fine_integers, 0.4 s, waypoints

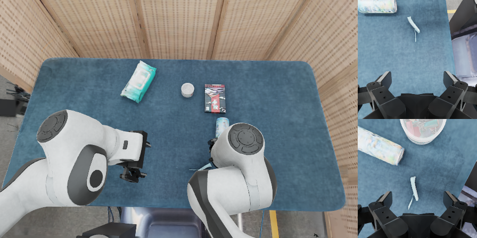R 343 -158 147, 0 -1 -100, -92 -38 0, 85. L 328 82 209, -1 -38 -92, -100 2 0, 85. Camera 226 -31 852, 36 2 -93, 7 -100 0
34337,-15771,14692,26085,-17438,131,8497,32778,8230,20898,19872,-20251,3932,8493

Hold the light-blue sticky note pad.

34649,-13855,11695,26648,-16605,-58,8498,32861,5854,18803,19418,-19883,4488,8492
